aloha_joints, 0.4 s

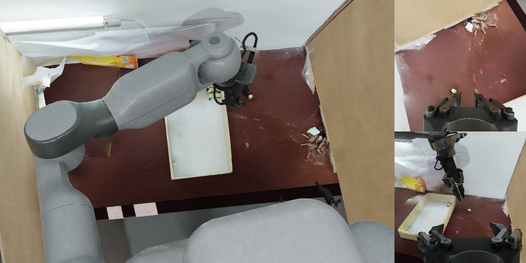R joints 9 -70 -146 140 6 29 10, 125 -219 222, 85 13 -51, 14 -99 -2, 89. L joints -5 -85 62 -75 -5 34 63, 381 -172 100, -15 -30 -94, -86 50 -2, 24. Camera 123 16 1340, 16 -4 -99, -23 -97 0
[-0.084, -1.478, 1.084, -1.310, -0.085, 0.594, 1.105, 0.27, 0.166, -1.230, -2.557, 2.451, 0.104, 0.498, 0.170, 1.00]

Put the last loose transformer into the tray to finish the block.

[-0.317, -1.523, 1.425, -1.357, -0.862, 0.725, 0.571, 0.27, 0.166, -1.230, -2.557, 2.451, 0.104, 0.498, 0.170, 1.00]
